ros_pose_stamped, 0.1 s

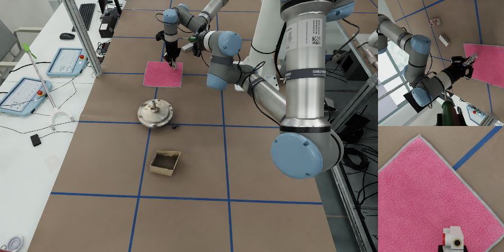R 514 -40 66, 2 1 -100, -69 -72 -2, 26. L 376 223 409, 39 -79 -48, 31 60 -73, 23. Camera 371 1118 1002, 2 -58 -81, -100 -3 0
right_pose: {position: {x: 0.5144, y: -0.0396, z: 0.0656}, orientation: {x: -0.928, y: 0.372, z: -0.011, w: 0.007}}
right_gripper: {position: 0.0259}
left_pose: {position: {x: 0.3757, y: 0.2233, z: 0.4087}, orientation: {x: 0.052, y: 0.858, z: -0.443, w: 0.254}}
left_gripper: {position: 0.0231}

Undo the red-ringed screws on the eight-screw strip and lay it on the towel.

right_pose: {position: {x: 0.5152, y: -0.0436, z: 0.0636}, orientation: {x: -0.921, y: 0.388, z: -0.002, w: -0.003}}
right_gripper: {position: 0.0000}
left_pose: {position: {x: 0.3758, y: 0.2232, z: 0.4089}, orientation: {x: 0.051, y: 0.858, z: -0.444, w: 0.254}}
left_gripper: {position: 0.0000}
